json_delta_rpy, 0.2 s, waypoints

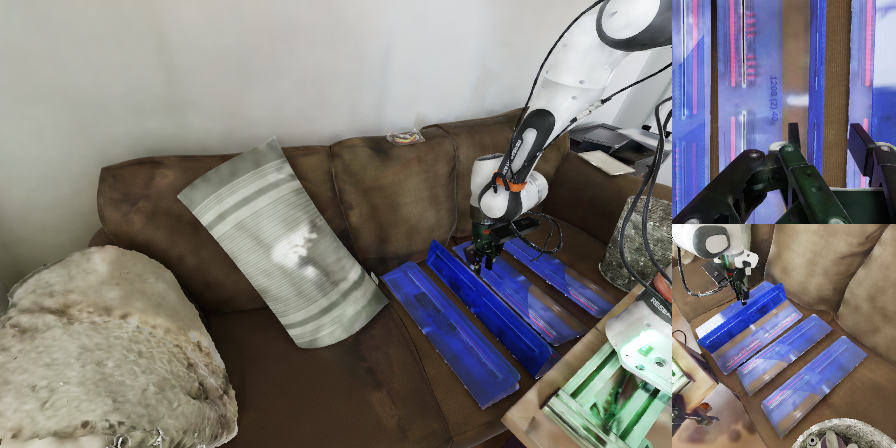R 370 -38 216, -26 -5 -96, 11 99 -8, 41. Camera 2 738 883, 68 -44 -59, -51 -86 5

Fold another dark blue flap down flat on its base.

{"arm": {"position": {"x": -0.1, "y": 2.7, "z": -9.5}, "rotation": {"roll": 1.0, "pitch": -0.1, "yaw": -0.4}}}
